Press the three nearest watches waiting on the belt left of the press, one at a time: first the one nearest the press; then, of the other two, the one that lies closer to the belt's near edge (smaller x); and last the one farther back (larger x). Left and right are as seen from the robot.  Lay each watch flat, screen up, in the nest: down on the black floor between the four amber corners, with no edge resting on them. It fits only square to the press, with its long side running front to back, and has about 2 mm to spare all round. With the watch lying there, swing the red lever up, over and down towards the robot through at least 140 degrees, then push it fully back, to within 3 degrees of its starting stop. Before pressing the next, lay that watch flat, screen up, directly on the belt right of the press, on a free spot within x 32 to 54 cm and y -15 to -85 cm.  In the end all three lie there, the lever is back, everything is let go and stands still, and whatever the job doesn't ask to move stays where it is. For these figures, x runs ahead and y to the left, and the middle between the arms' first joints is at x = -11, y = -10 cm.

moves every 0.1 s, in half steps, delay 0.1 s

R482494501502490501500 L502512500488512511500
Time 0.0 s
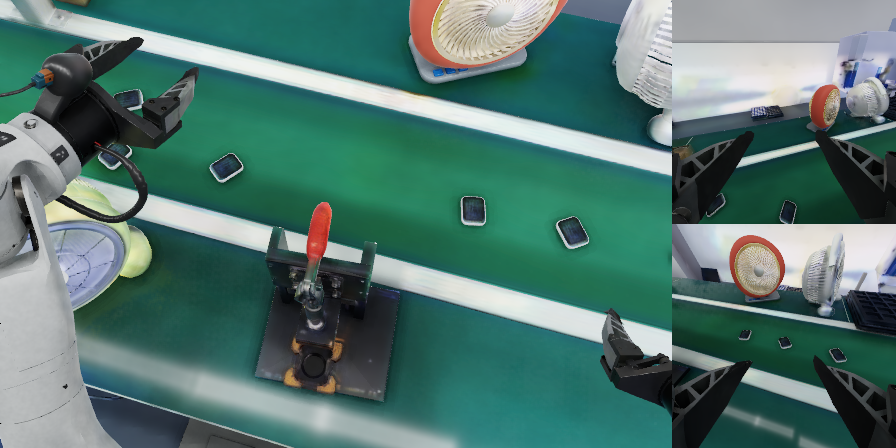C567 R588662290500557582600501500082e547649173 L452627356549526583586503449083e428655240

R465486499505480503500 L502524501477524522500
R435476496505462505500 L499538504463542542500
R412468495508446506500 L499552504450556556500
R398464495512438507500 L489556507450562562500
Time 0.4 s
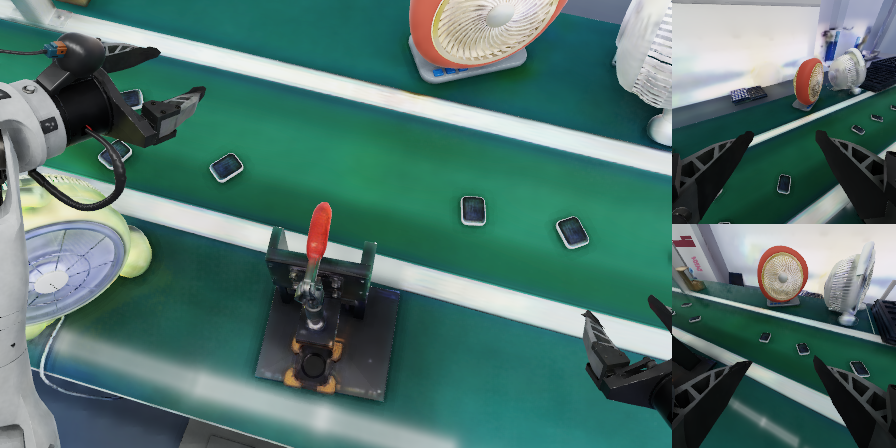C567 R572655290470551581595505532082e555647173 L455639354560564548561503421083e407638256

R391462495512434507500 L486554510454564561500
R384460496512432507500 L483546513479574557500e460344618
R384458496513432509500 L483536515500588549500e494370598
R384458496513430509500e598478552 L485536514505592544500
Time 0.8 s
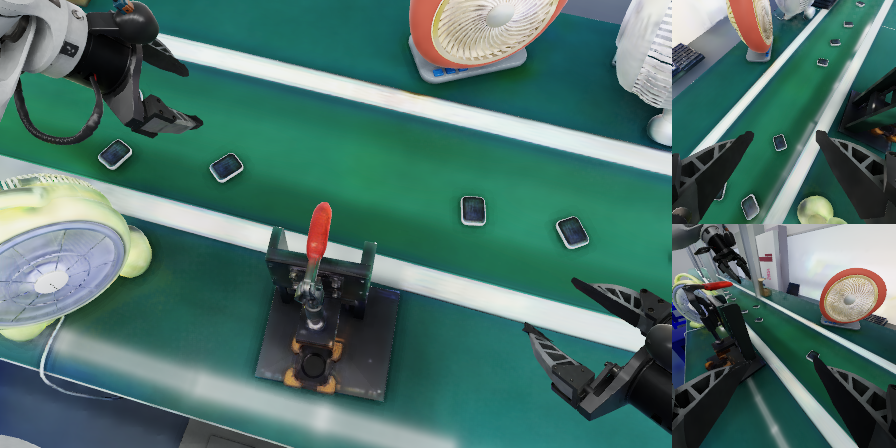C567 R551648288435542564572506569082e567645177 L454650354548587511514505401083e395614275

R384456498513430509500e605470566 L491536515506594542500
R392464496510436506500 L491536515509600543500e552390584
R398466495510440506500 L492538517509606545500e568400580
R425472498510456506500e550482576 L492544518518610539500e562434558
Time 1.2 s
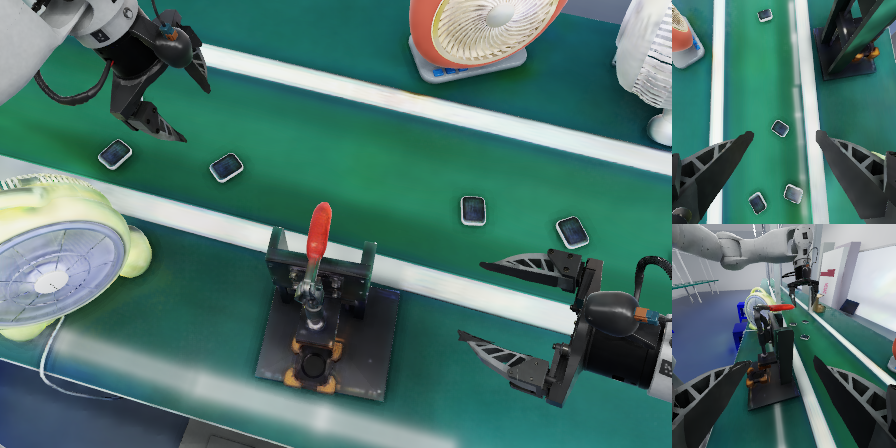C567 R528640287411533530533502594082e583641190 L453660354525596490451504413083e401598289

R452480500507470504500e544474553 L497544521524608529500e544468534
R479496499502486500500 L501550512523598517500
R494500501 L505556505523596511500
R500500500e526474496 L504560501523598509500
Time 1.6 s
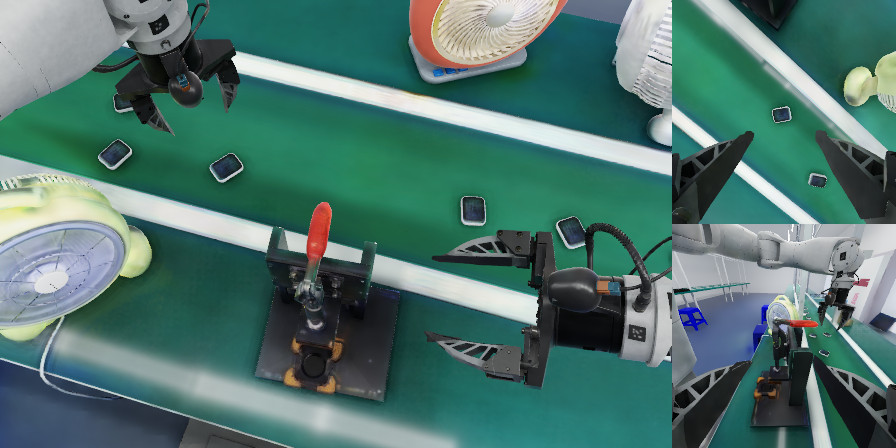C567 R522637287407531519520500598082e589638199 L453669358505600499404504473083e406593294

Re533466494 L502562500523598509500
R501504498 L502568500519596503489
L503574497516596496489
L496574499515604494481
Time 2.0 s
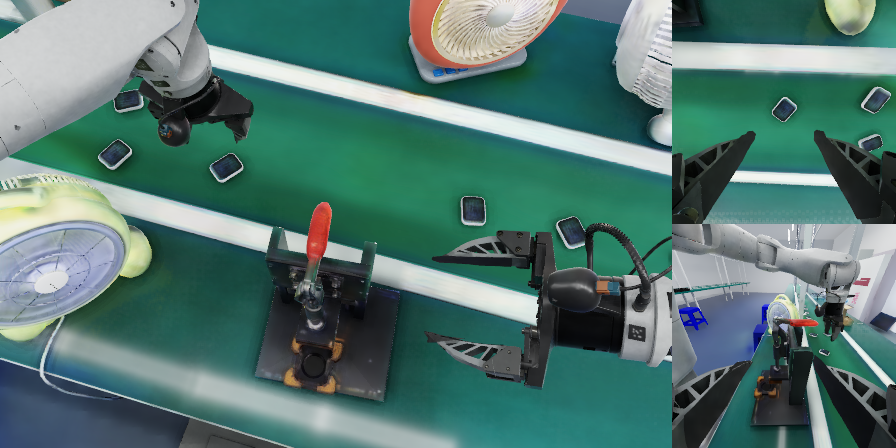C567 R522637287407531519520500598082e593635198 L455681360506599512406502533074e405595293

Re528468497 L495580497515624494486e503466505
Re530464497 L490588484508604498491e511478510
R500504498 L483590473501586504500e518488514
L481568468496562507500e516494513
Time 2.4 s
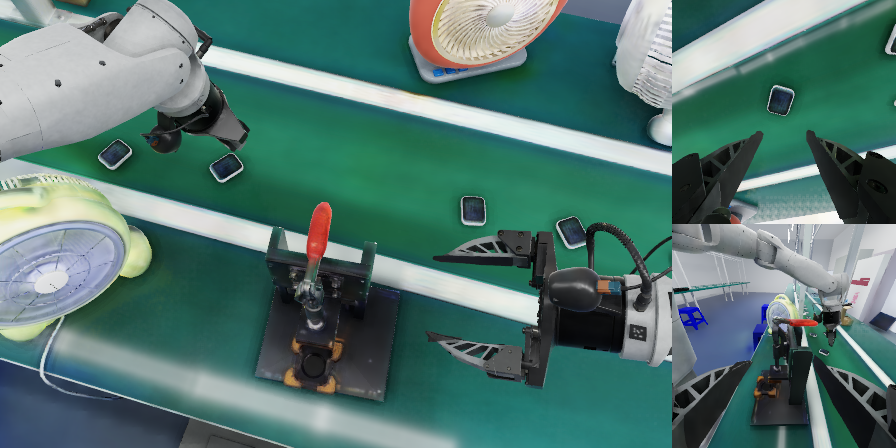C567 R522637287407531519520500598082e595632198 L457691363517597517429500570059e405592293

L481536476495530505500
L493506498
hold
hold
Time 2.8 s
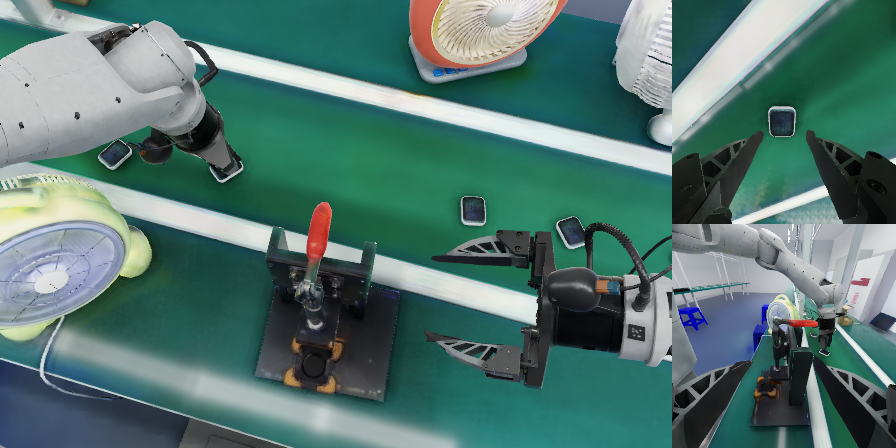C567 R522637287407531519520500598082e595632198 L455696360517598513439500579059e406591294

hold
hold
hold
L500514498500502502500
L499526494500506502500
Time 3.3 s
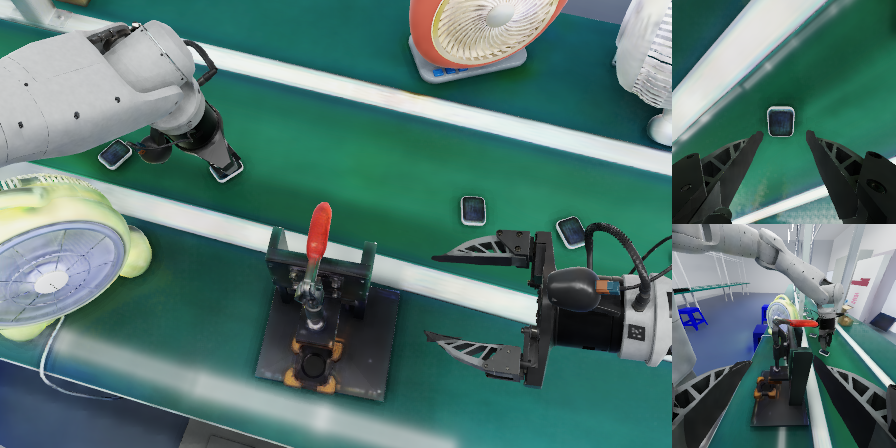C567 R522637287407531519520500598082e595631198 L455696360517598513439500579059e407592295

L500532492
L499530494
L501522498
L501516498
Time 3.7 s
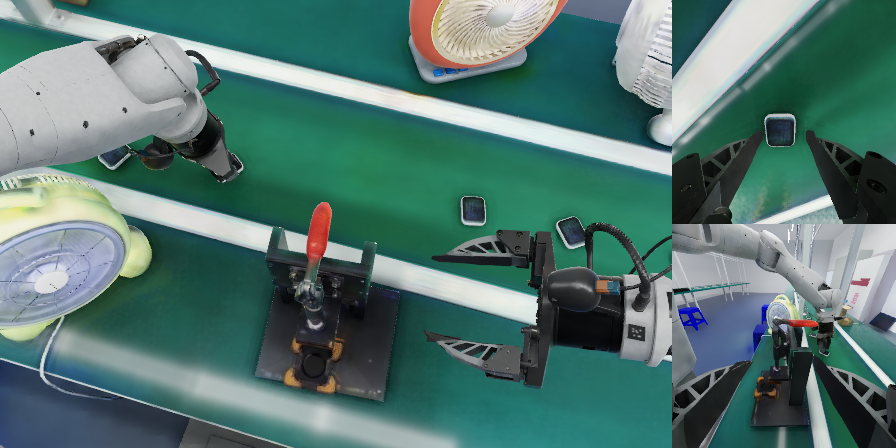C567 R522637287407531519520500598082e595631198 L454702359517598513441500581059e408593295

L501508498500500500466
L501504498500500500466
L502502500500500500479
L502502500500500500489
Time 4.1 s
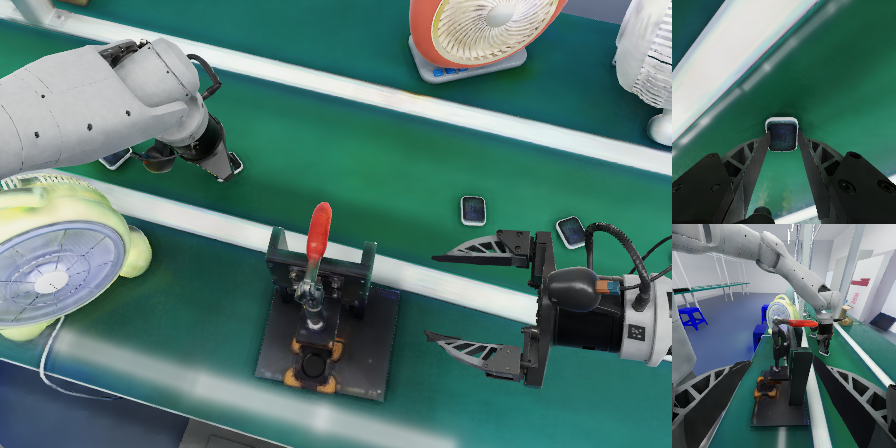C567 R522637287407531519520500598082e595631198 L454702359516598513441499581037e408594295

L501502498500500498489
L502502500500500498489
Le505494505
hold
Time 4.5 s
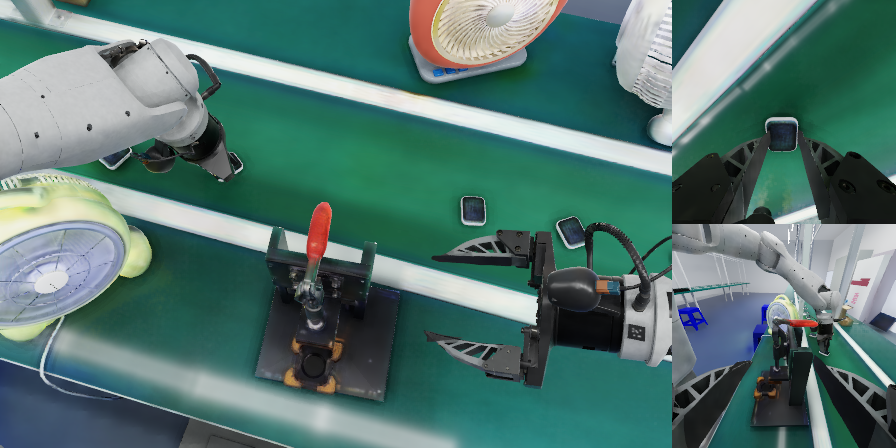C567 R522637287407531519520500598082e595631198 L454702359517598513440500580037e409594295

hold
hold
hold
R492498510484504504495 L499478496
R484496518471508507495 L501454496
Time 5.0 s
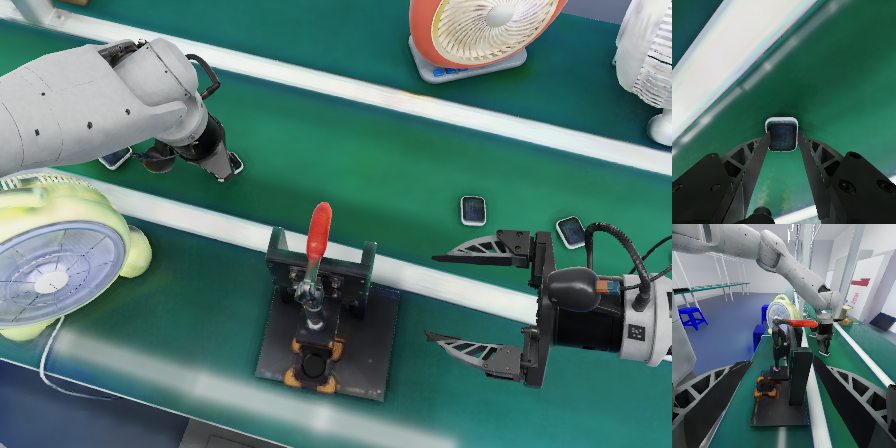C567 R521637288407531519521504598081e595632199 L454702358517598512441501581037e407593294

R471494534450516513485 L506450466500478500490
R461492543432522517488 L512460433502458500490
R455488549426522519481 L519476386500446498490
R453488551424522519487 L515484364498438499490
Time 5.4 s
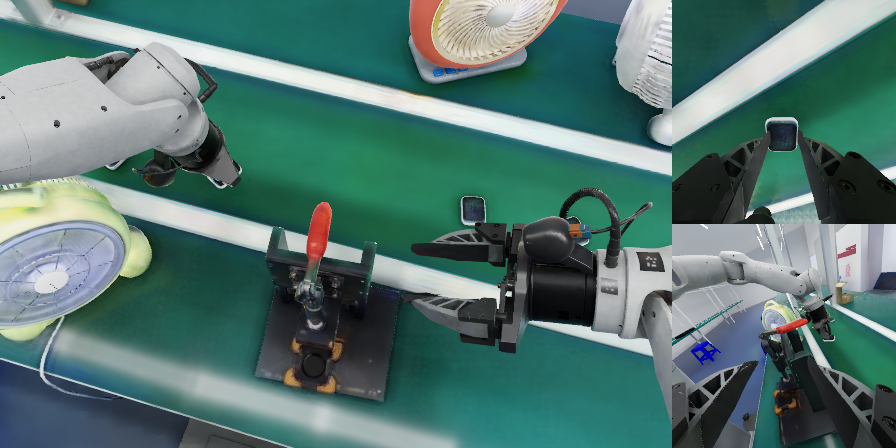C567 R513635297406528519532554578059e594634209 L457693345512598518420499560037e397591287

R455486551427522521482e542446560 L510488345498444499490e445496444
R458500548420522516488e553428563 L502490330496452499490e446496441
R465506542427518512488e543436557 L494496337494468500490
R470510535432516509494e530448552 L488498355498474500490
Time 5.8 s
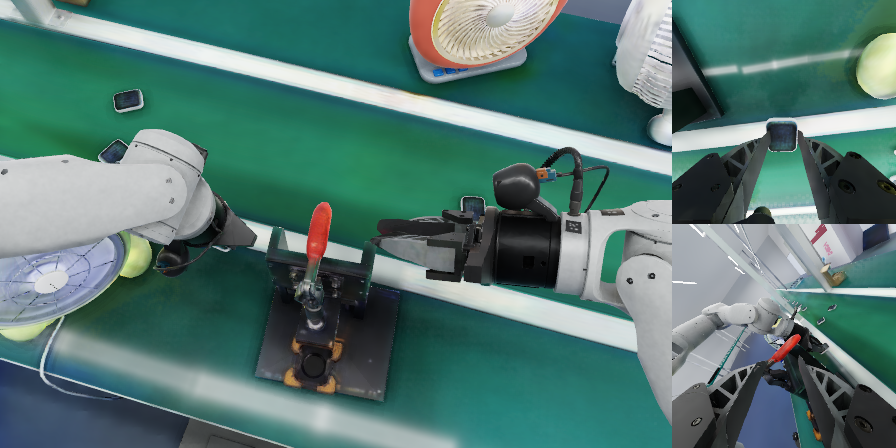C567 R507632303405524520531579553042e596631217 L457691319507597521406499535037e389592278

R483512521455510503500e523456535 L501500351496476499490
R494510508479504499500e519466520 L514500352496476499490
R501508504 L552500371496486499490
L584502384
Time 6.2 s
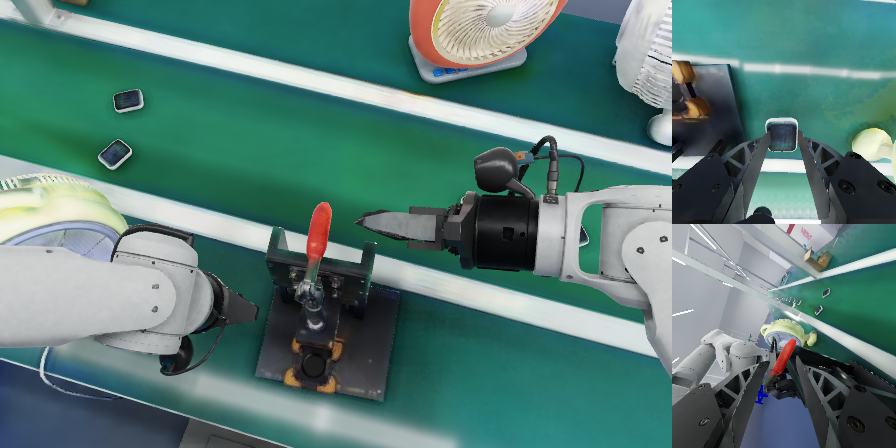C567 R504633306405526519532588535039e600623222 L463691291503597522401499517036e391597278

Re514476505 L607502409496504499490e592570588
Re518468506 L609504427496506499490e612576583
L599508452
L582512473
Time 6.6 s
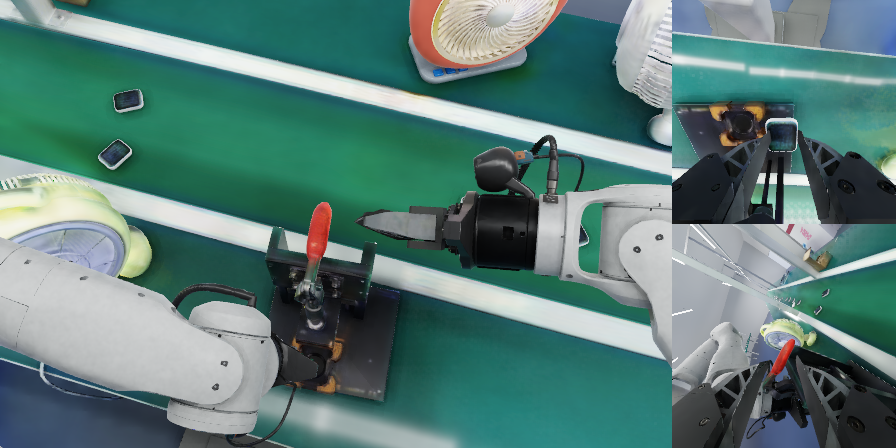C567 R505633306405527519532588535039e602620223 L480691279504598521402500519036e405605290

L566512492
Re516466506 L556510494e578504538
Re516466504 L532506496e550492527
R504502499 L511500503
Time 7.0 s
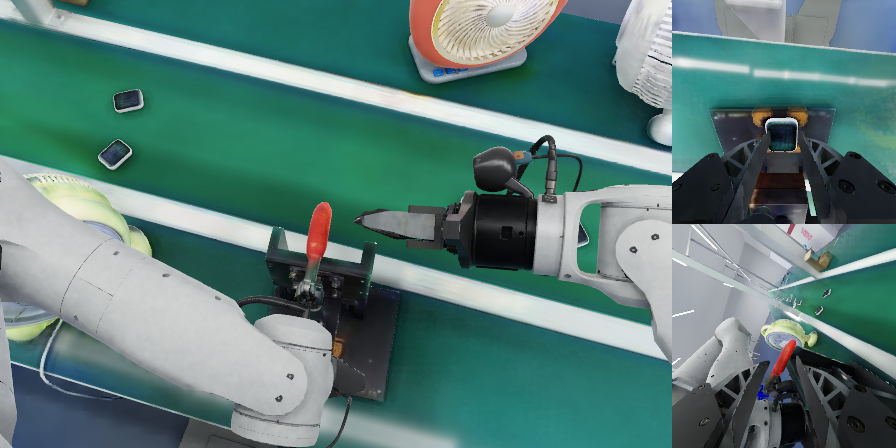C567 R504633306405527519532588535039e603618223 L492693278505598520402501520036e418609296

hold
hold
hold
hold
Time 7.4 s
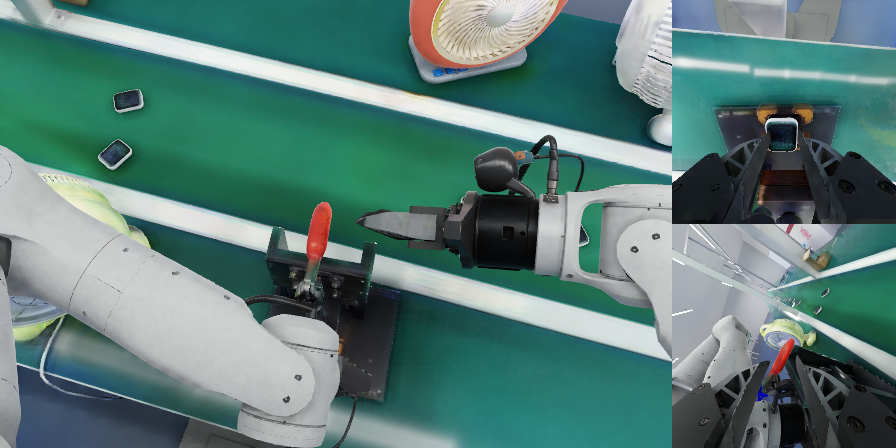C567 R505633306405526519532588535039e603617223 L491693278504598520402500520037e419609297

hold
hold
hold
hold
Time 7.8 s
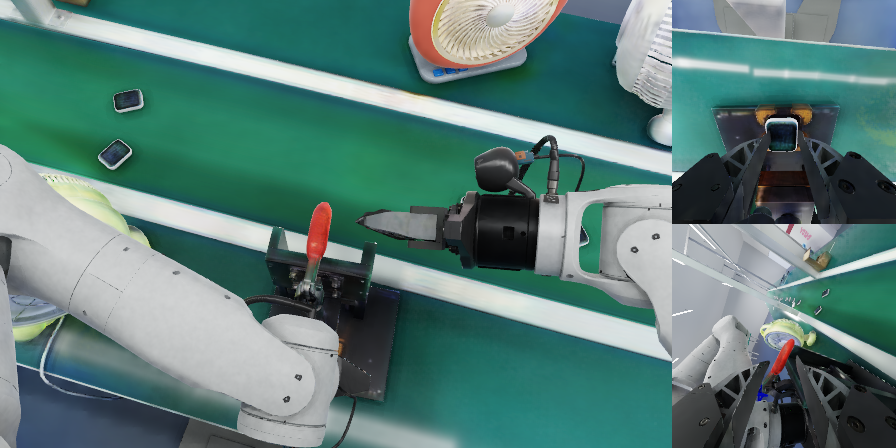C567 R505633306405526519532588535039e604617223 L491693278504598520402500520037e419609297

L499504502
L496508507
L495510505
L497510503e516478513
L498514500e521476517
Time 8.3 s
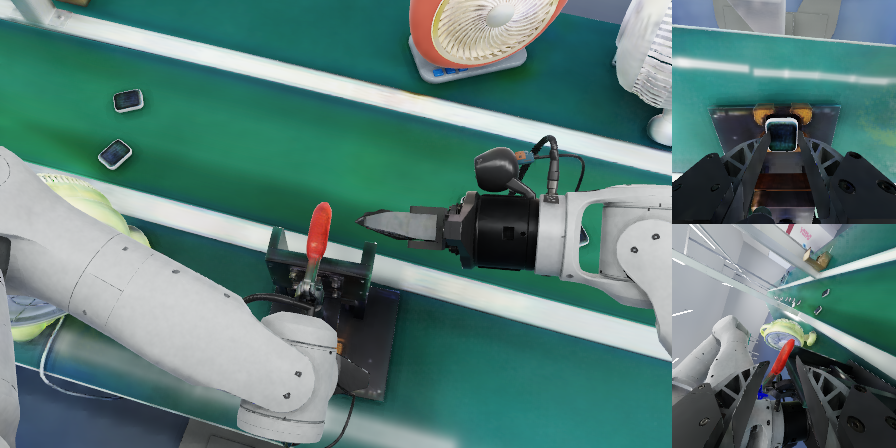C567 R505633306405526519532588535039e604617223 L491695278504598520402501519037e419608298

L500512506
L499508502
hold
hold
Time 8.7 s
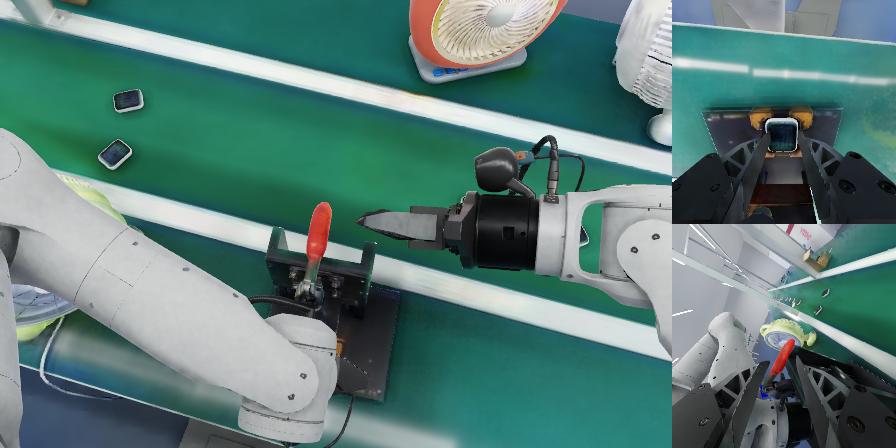C567 R505633306405526519532588535039e604617223 L491696279504598520402500519037e421606299

hold
R484508504 L500500500500502500516
R468516506 L500500500500502500516
R456520507 L500500500500500500512
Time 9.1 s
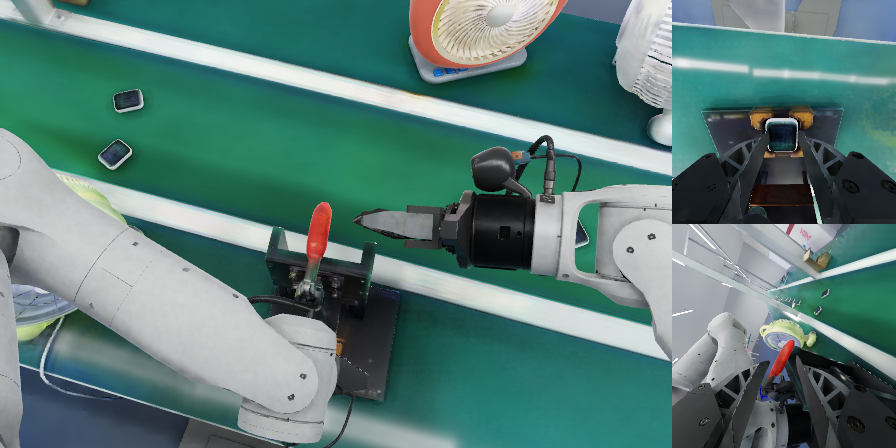C567 R502634307405526519531588536039e603618225 L491697279504598520402500520050e422605299

R455522509 Le515480511
R459518508e490502527 L500490500e516472515
R465514507e492496527 L501480506
R483508504500500500482 L483474498
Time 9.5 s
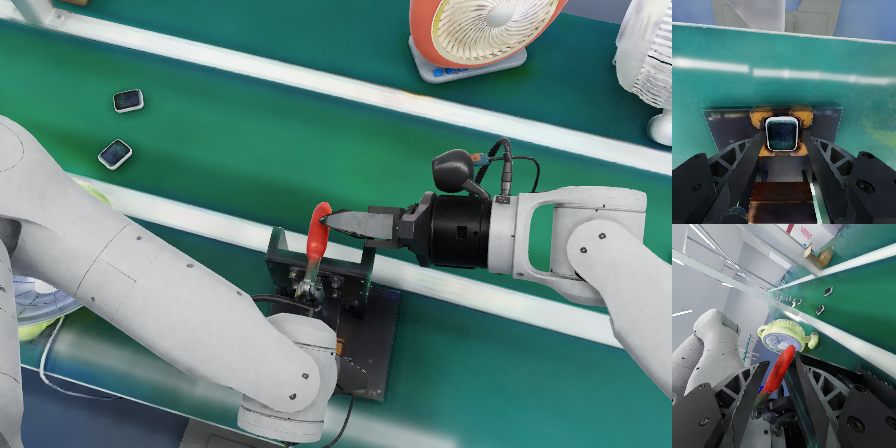C567 R493638308405526519531588535035e600620229 L490694279505598520402500520051e420601300

R492504502500500500482 L466470494
R500502502500500500489 L418480510e416448472
L381492528e369440438
R500490498516496496500e507484504 L366498557497496503500
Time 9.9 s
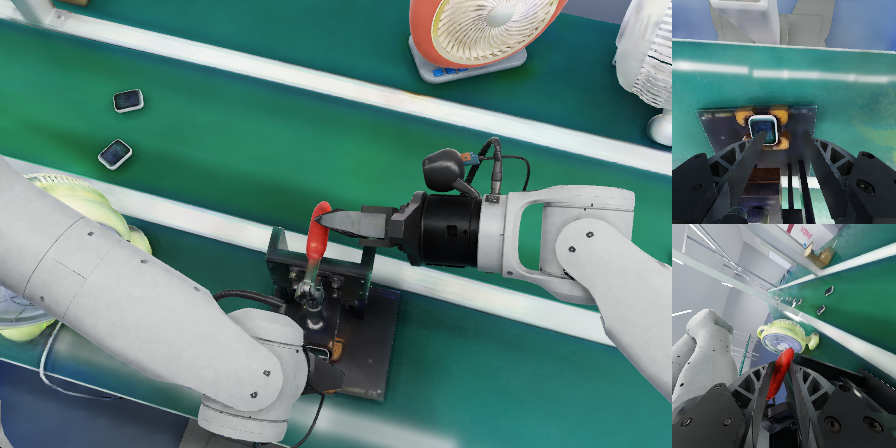C567 R493638309405526519531588535021e600619230 L477691281505598520403500523051e408595294

R499478494533490494500e509478504 L372500574495492503500
R497466486547486490500 L402498609494494501500
R496462483553486489500 L432498629494500501500e456484447
R493456471567482487500 L470498650494504501500
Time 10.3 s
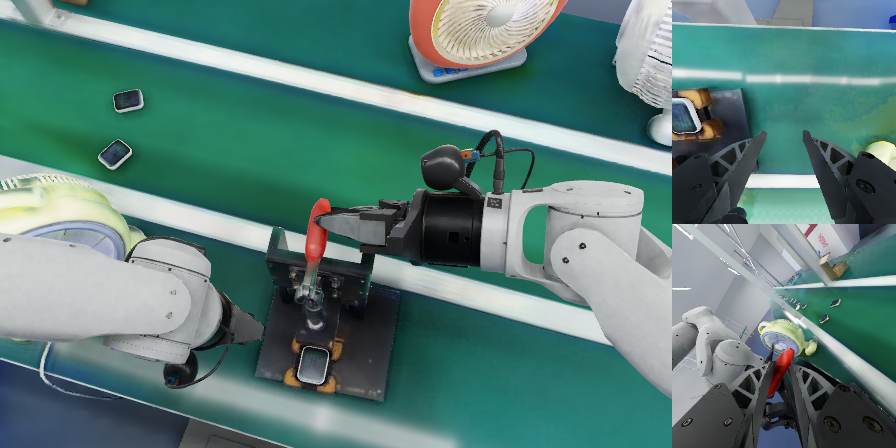C567 R492633307406527519533571563021e602615229 L457692299503599514403499525051e391587281

R491452463577478487500 L499500649492506500500
R489454447589474484500 L503498652492508500500
R486458436598472479500 L493498650492510502500
R485474423604470478500e513494455 L467500645500512500500e535512530
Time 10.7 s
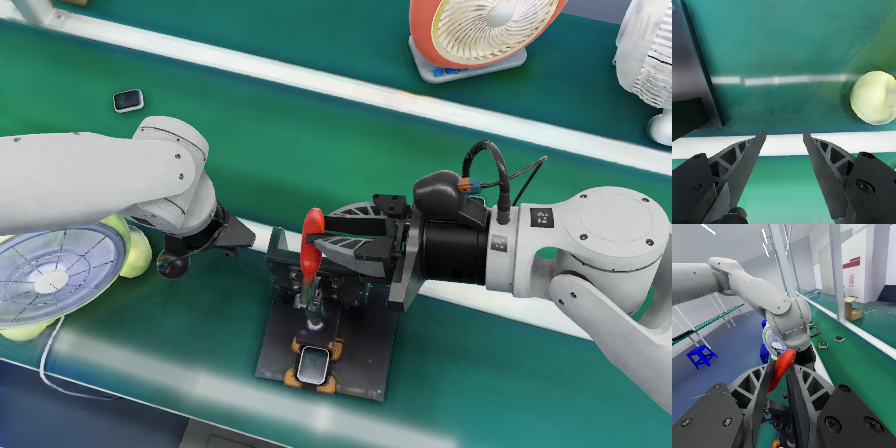C567 R491624297406526520524513596022e605612224 L454693328502600506405500532051e395586286

R483486418608468479500e511500448 L448502637508516498500e516518515
R484506420604470480500 L422510617507514496500
R485520423600472481500 L412508609507514496500
R486532436589474484500 L393502589507512496500
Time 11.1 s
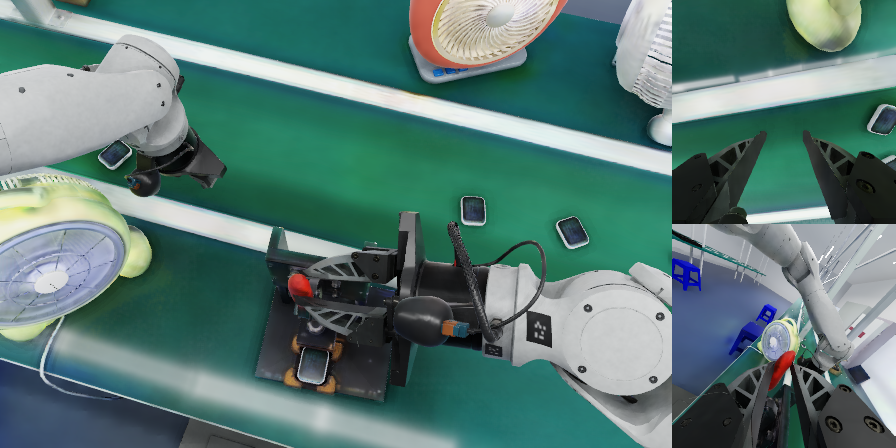C567 R488624282405526520499437577022e608610215 L440693354505599511411499545051e399588289

R488538445579476484500 L381498569507512494500
R492538461565482488500 L367496546509508494506
R495536470555484490500e495518472 L359490531509506496506
R495532479545488491500e493520479 L403506516505504497505
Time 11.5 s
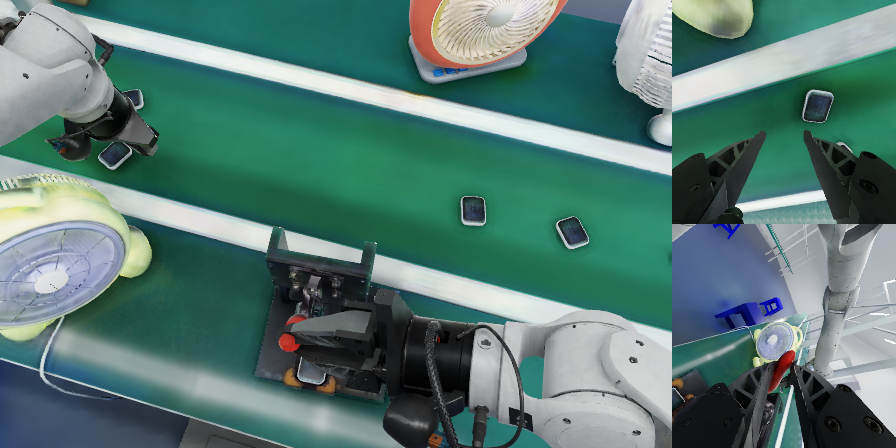C567 R486632273405526519481408534021e608610209 L415693364510598516415500553056e398589288

R495526487539490492500 L445524510
R496512493522494497500 L486522501
R499502496 L498510499
L508500500
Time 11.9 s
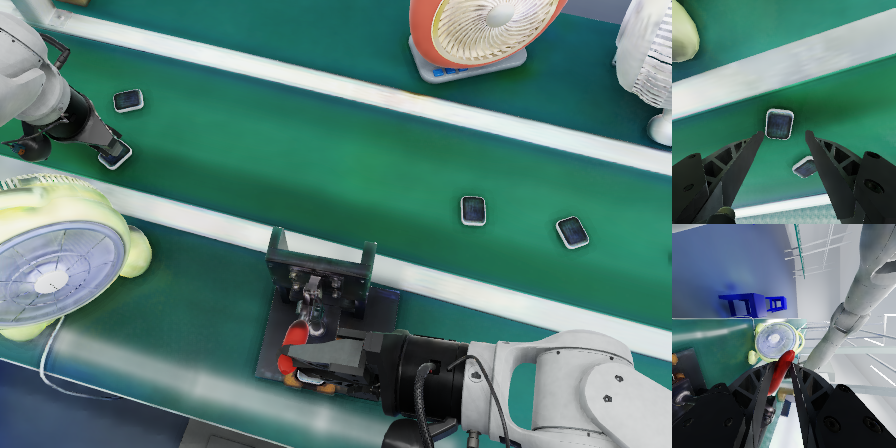C567 R485636272405526519477404517021e607612207 L407696366510598517415499552057e397590287

L508498500
L506498500
L507498502
L504498501
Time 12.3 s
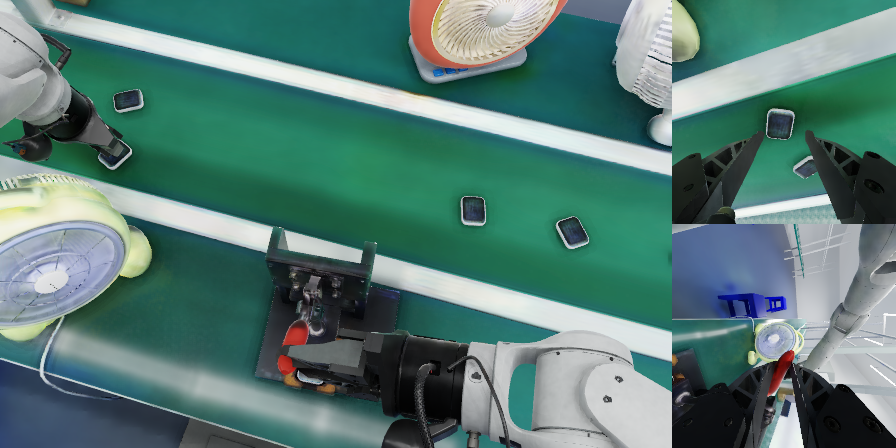C567 R485636272405526519477404517021e608612207 L408696366511598517415500553057e397590287

L504498501
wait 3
R501488506483504504500
R501478510465508507500
R503468522455514509500
R505464528451516510500
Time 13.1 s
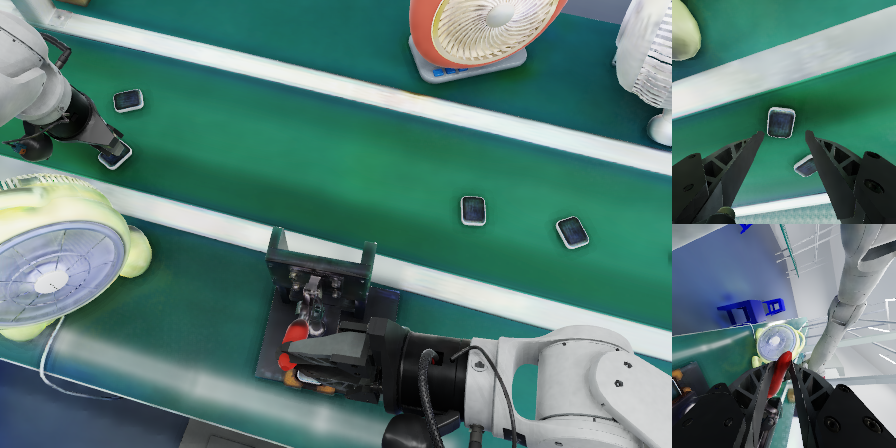C567 R486632273405525518484410540021e608612209 L408696366511598517415500553057e397590287

R508462539437518512500
R510460547427520514500
R512464565415526515500
R515470575405528518500e482532544
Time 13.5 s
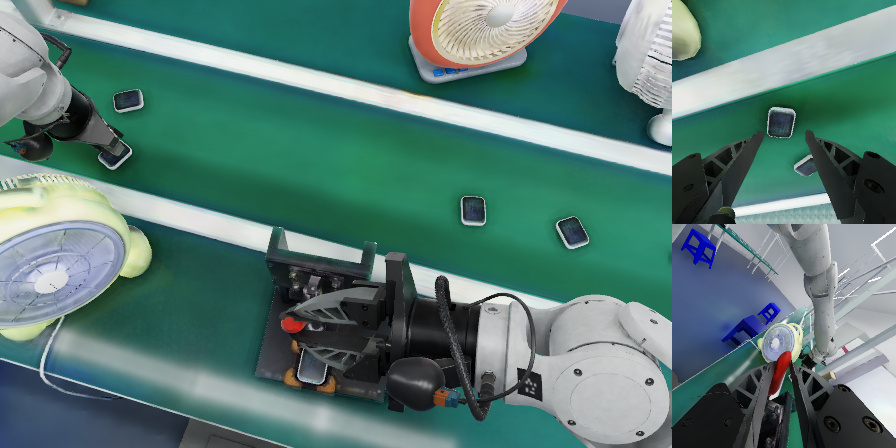C567 R487625281405526518501445583021e606613214 L408696366511598517415500553057e397589287

R519486584398530520500e474544546
R520498586392532521500
R519518582396530520500
R515530577400528519500
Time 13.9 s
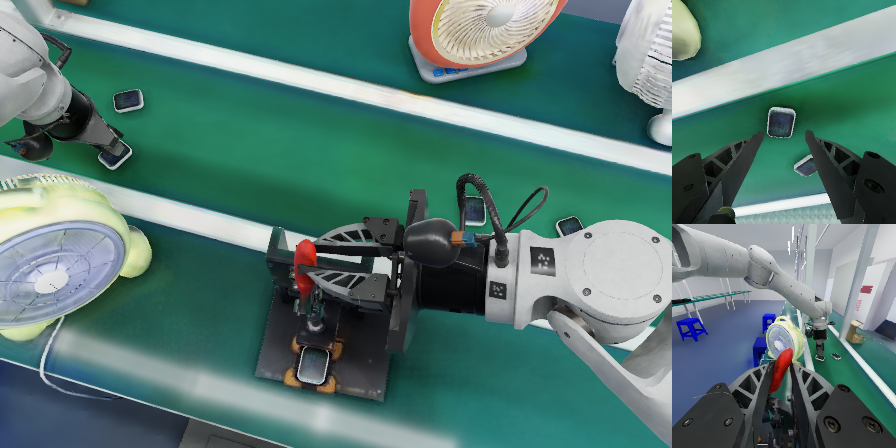C567 R490625298405526519526530592021e601621223 L408696366511598517415500553057e397589287

R513542561407526517500e463548526
R510546549418524517500e467544517
R506542533430520516500
R506540523439516511500
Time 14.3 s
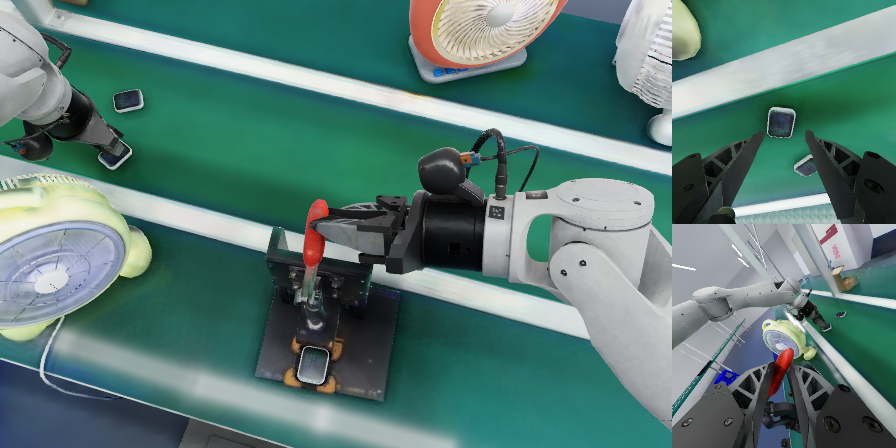C567 R492633307405526519532573560021e596627227 L408696366511598517415500553057e397589287

R504534516451514510500
R503532512459512508500e508486508
R499518504476506504516e513480509
R502510501493500498516
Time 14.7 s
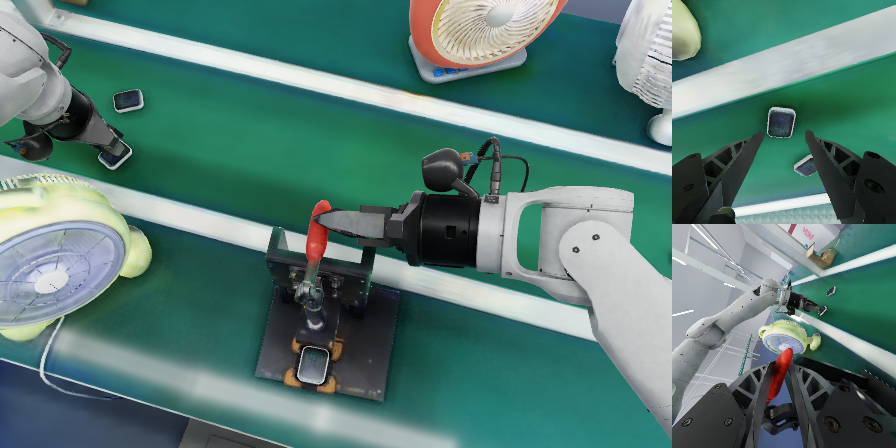C567 R493638309405526519531589533026e595628228 L408696366511598517415500553057e397589287

R500500500500500500509
hold
hold
hold
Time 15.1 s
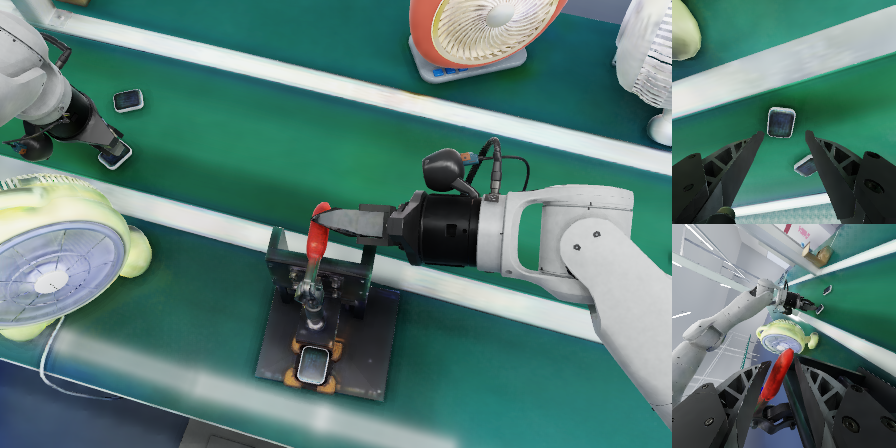C567 R493638309406526519532589533035e596626228 L408696366511598517415500553057e397589287

R521494495
R545486491
R578482482508498498500
R596480472514496499500e548438446
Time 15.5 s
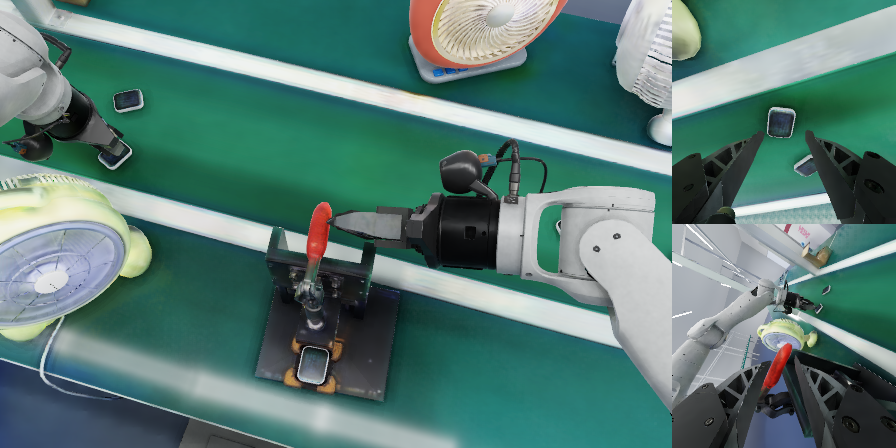C567 R504636305405525518531588537035e601621221 L408696366511598517415500553057e397589287

R598510446547488490506e550432421
R588538424580480482506
R561570400589470477509e524454409
R550590395588468472507e517458419
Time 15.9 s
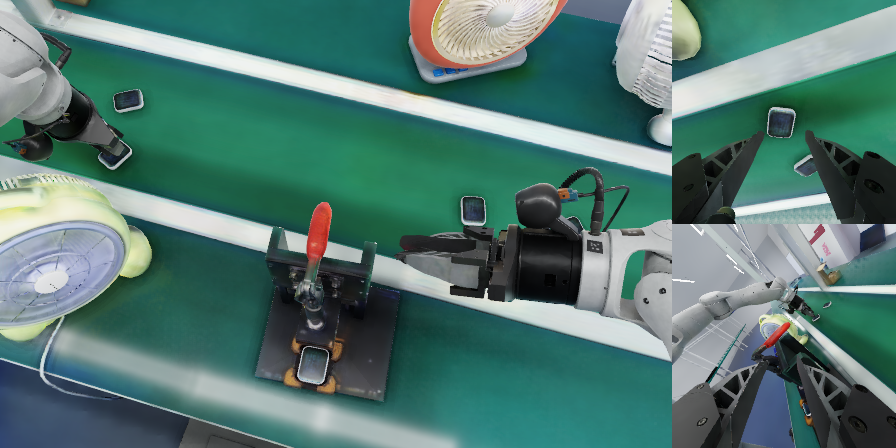C567 R518642294406527520532557576043e607613210 L408696366511598517415500553057e397589287

R507604414562472468510
R477614434545478466507
R453612444539480467509
R448612449537480468506
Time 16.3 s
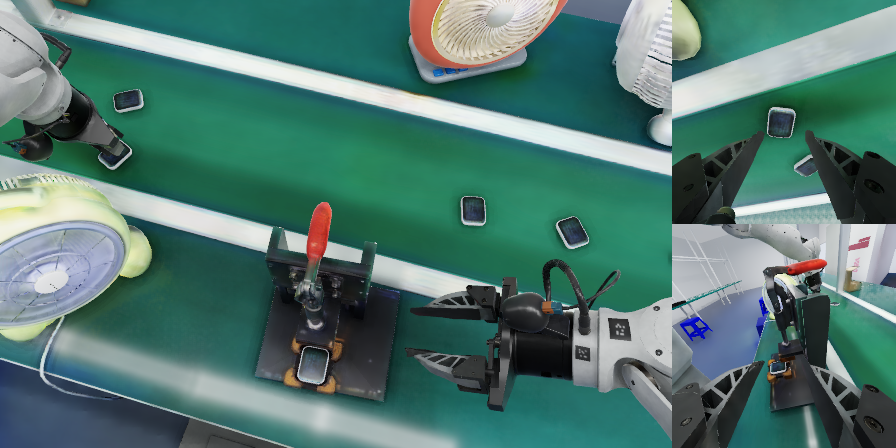C567 R517665280412544518526514596055e607611202 L408696366511598517415500553057e397589287

R440590466523486478505
R435574481509492485500
R431566497501496489500e464572521
R427562506498500492500e457578525
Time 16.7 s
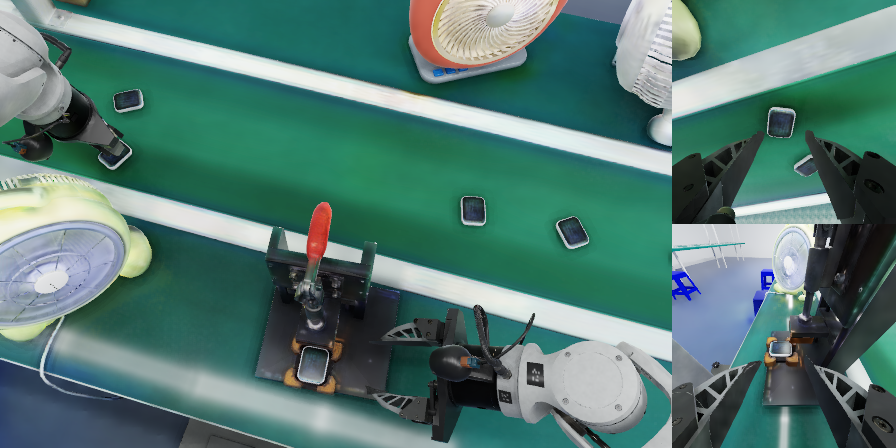C567 R503684276418555516519499598060e603621205 L408696366511598517415500553057e397589287

R441548511497502495500
R452538508
R477522506
R493508504
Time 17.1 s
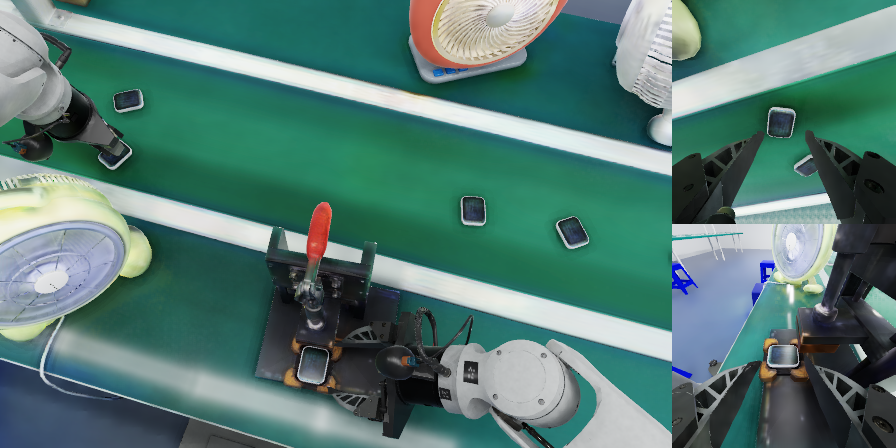C567 R495690277419557516519501598060e598629208 L408696366511598517415500553057e397589287

R501502504
hold
hold
R489510505501500498500
R477518506
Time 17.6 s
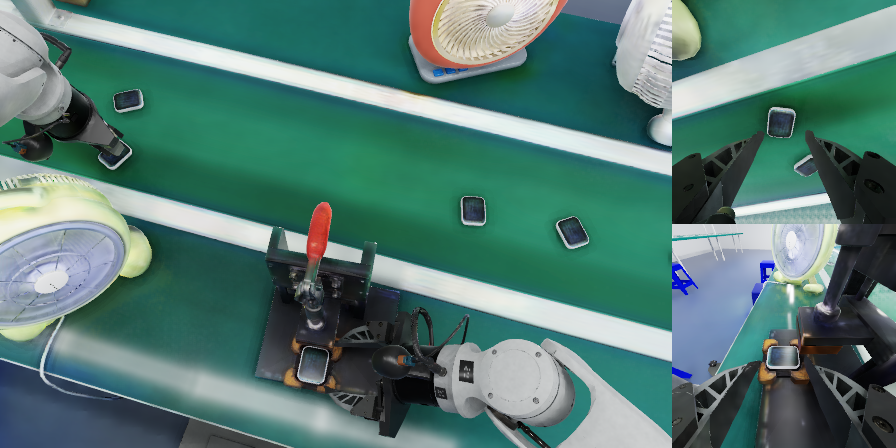C567 R495691278420557516520500598060e597631209 L408696366511598517415500553057e397589287

R472520505
R477520506
R486518503
R492516502
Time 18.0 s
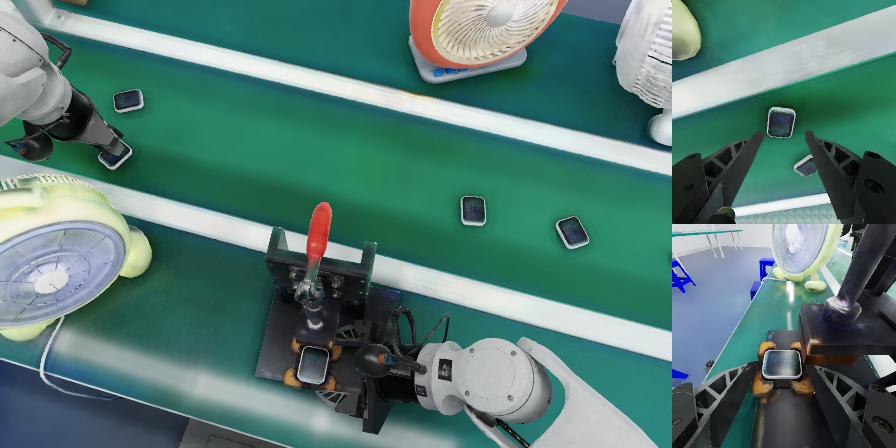C567 R490695279420557516520500598060e594634211 L408696366511598517415500553057e397589287

R496510501500498500475
R498504499500498500475
R500500500500500500485
R500500500500500500491
